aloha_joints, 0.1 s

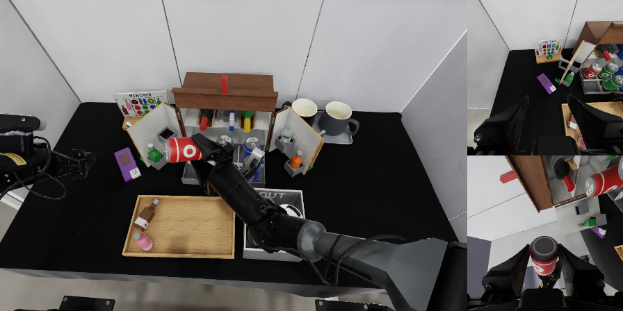R joints 51 95 -43 9 -50 102, 317 34 234, 73 67 7, -16 28 -94, 50. L joints -4 57 -53 1 44 -1, 297 298 225, 69 -2 -73, -3 -100 0, 71. Camera 21 -49 638, 57 1 -82, 2 -100 0
[-0.069, 1.003, -0.917, 0.013, 0.768, -0.026, 0.72, 0.888, 1.658, -0.757, 0.166, -0.874, 1.781, 0.51]

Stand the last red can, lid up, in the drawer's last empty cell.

[-0.069, 1.003, -0.917, 0.013, 0.768, -0.026, 0.73, 0.885, 1.660, -0.745, 0.147, -0.881, 1.789, 0.44]
